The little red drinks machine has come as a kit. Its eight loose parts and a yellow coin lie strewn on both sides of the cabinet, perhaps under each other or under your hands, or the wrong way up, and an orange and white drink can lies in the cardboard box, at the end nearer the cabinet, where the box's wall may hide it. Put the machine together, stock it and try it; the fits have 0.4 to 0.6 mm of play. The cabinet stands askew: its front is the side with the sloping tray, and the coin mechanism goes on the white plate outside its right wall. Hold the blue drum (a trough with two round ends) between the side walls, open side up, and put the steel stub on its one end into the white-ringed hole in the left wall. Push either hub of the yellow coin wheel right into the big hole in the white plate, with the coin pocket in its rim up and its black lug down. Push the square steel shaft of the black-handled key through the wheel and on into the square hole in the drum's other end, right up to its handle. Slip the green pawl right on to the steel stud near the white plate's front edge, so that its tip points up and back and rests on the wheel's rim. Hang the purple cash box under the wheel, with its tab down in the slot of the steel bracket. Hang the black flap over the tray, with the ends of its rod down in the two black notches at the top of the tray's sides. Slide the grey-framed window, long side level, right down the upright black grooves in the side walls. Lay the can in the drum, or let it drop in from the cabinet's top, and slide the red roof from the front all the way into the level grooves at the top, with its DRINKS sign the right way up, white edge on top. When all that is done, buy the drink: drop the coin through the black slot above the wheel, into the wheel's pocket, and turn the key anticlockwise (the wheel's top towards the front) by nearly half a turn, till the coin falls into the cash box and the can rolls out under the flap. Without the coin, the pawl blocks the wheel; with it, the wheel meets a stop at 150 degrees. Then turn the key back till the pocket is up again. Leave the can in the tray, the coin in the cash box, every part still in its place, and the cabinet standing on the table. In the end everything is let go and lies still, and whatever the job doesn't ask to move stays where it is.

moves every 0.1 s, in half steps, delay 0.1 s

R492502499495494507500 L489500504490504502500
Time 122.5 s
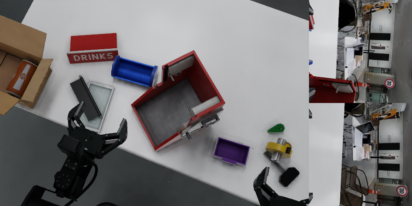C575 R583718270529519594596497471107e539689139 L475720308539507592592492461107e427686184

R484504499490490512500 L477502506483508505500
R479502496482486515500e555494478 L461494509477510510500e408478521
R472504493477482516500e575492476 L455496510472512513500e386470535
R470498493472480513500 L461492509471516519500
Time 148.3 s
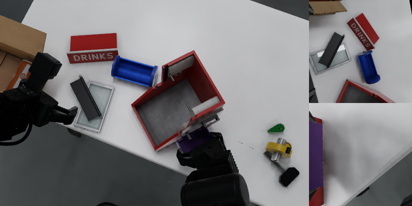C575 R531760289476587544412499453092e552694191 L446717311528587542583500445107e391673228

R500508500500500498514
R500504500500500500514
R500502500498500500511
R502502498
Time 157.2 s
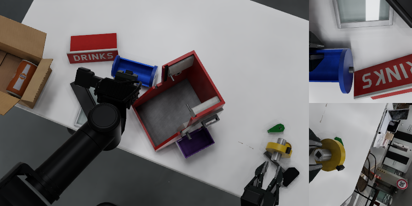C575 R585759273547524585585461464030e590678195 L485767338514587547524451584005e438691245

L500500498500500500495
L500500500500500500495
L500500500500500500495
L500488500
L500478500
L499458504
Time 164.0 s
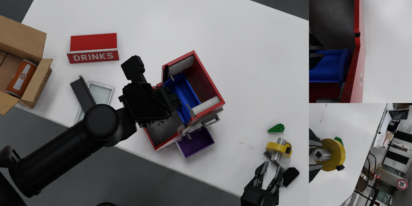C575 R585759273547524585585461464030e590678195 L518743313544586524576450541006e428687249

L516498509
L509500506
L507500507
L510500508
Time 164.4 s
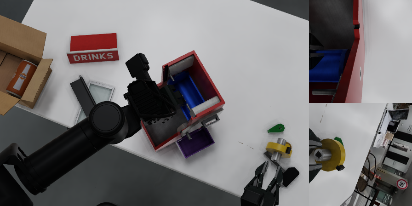C575 R585759273547524585585461464030e590678195 L520743315544586524576450541006e430687250

L507498507
L501496506
L495498507
L495500507
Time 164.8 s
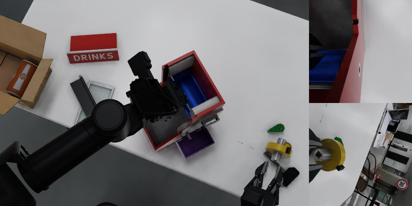C575 R585759273547524585585461464030e590678195 L522742316545586523576450541006e431687251

L493502507
L495500507
L495500505
L497498505
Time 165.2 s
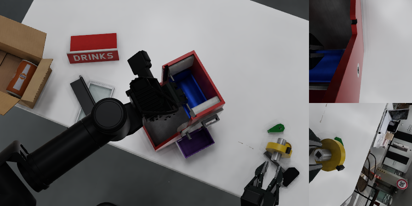C575 R585759273547524585585461464030e590678195 L521743316544587523576450541006e431687251

L497498505
L495498505
L497498505
L497498505
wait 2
L497500507
L496502511
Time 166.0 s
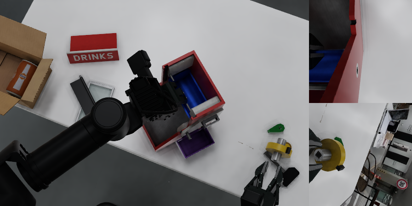C575 R585759273547524585585461464030e590678195 L521743317544587523576450541006e431687251

L497500509
hold
L500500502
L500500500
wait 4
R509506517500498502500
R519510535
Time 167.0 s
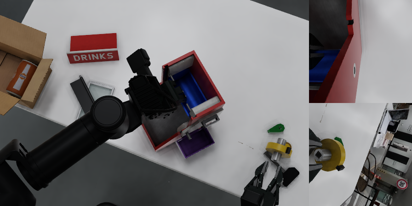C575 R585760274546525585585462465030e589679195 L521743317544587523576450541006e431687252

R523508537
R518506531
R511506518
R506502511
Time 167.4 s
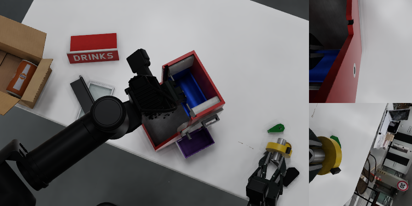C575 R589762280546525585585462465030e587680196 L521743317544587524576450541006e431687252

R503502506
hold
R500498500502500500484
R500498500502500500484
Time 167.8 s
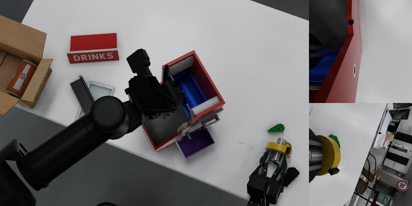C575 R589762281546524585585462464025e586680197 L521743317544587524576450541006e431687252

R500500500500500500489
R500500500500500500491
R500500500500500500491
R500500500500500500491
R500488500
R500478500
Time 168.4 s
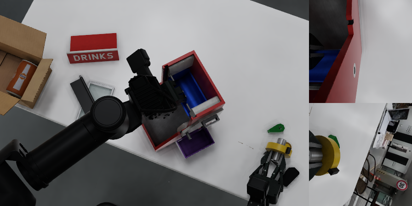C575 R589762281546524585585462464024e587679197 L521743317544587524576450541006e431687252

R504458501
R505444503
R505460505
R503482506e513494492
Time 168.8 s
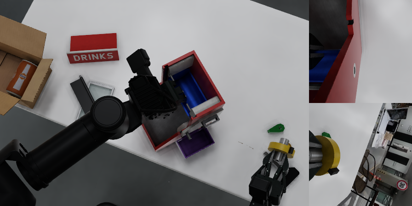C575 R589754281546524585585462464024e593675197 L521743317544587524576450541006e431687252

Re502502489
hold
hold
hold
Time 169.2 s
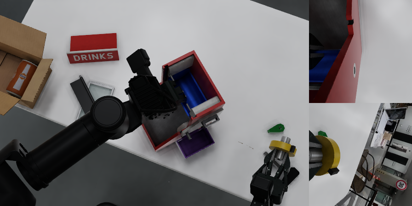C575 R589753281546524585585462464024e594674196 L521743317544587524576450541006e431687252

hold
R498498502498500511490
R494496503494500521490
R493490507493500530490
R490486510492498534490
R486486511490496536490
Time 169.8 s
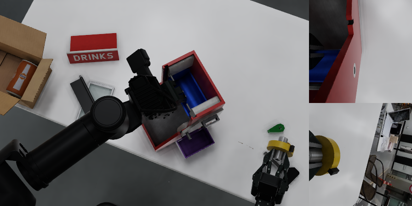C575 R587753281539538584592478467024e599670194 L521743317544587524576450541006e431687252

R484488511490496536490
R479488510492494536490
R477488510492492536490
R477488508492492536490
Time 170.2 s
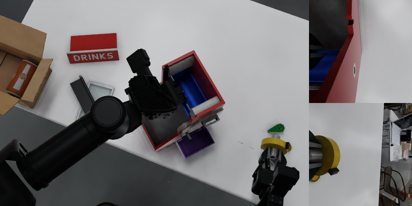C575 R582753282523553581596501472024e605665191 L521743317544587524576450541006e431687252

R475486510492492536490
R475488509493492538490
R475488509495492538490e514488477
R475488507494492536490e510492478
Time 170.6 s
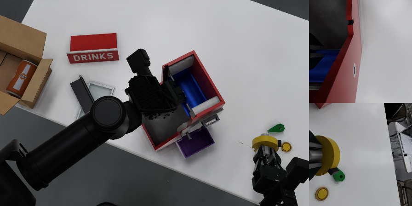C575 R577751284502562579594526478024e609661188 L521743317544587524576450541006e431687252

R474490503495492538490
R472490503497492537490
R474490503497492537490
R474490503497494537490
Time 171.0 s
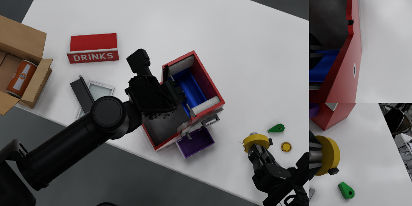C575 R571750284482562576586548481024e610659185 L521743317544587524576450541006e431687252

R480488504496494535490
R478488502497494537490
R480488504497496537490
R480490502498496537490
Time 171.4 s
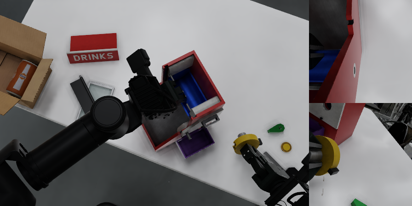C575 R565748283461556573570570483024e611658185 L521743317544587524576450541006e431687252

R476490500498496537490
R475492498497498537490
R475490498497498539490
R475490498497498539490
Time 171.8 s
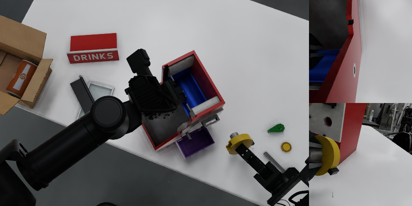C575 R560745283445544571548586483024e610660187 L521743317544587524576450541006e431687252

R475492498497498537490e483526505
R475490498497500539490e479528506
R477490498497502541490
R477492496497502539490
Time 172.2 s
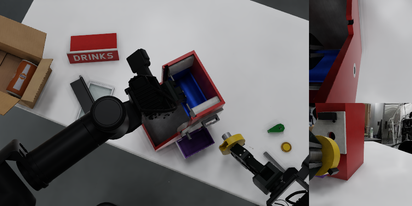C575 R554742282433526570518597481024e606664189 L521743317544587524576450541006e431687252

R477492498497502537490
R477492498497502537490
R477492498497504539490
R478492500495504540490
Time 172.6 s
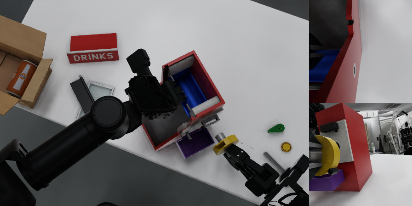C575 R550739282430508571490597480024e600669193 L521743317544587524576450541006e431687252

R478494500495504540490
R480494504495506538490
R480498504493508538490
R483498509495506527490
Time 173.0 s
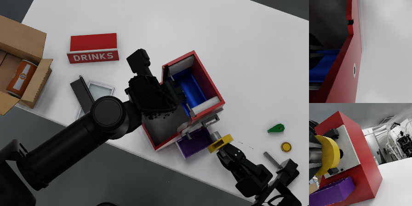C575 R546737282433491574462590477024e593675197 L521743317544587524576450541006e431687252

R484500515497504517490
R489498516498504511490
R492500510499502506490
R493500507
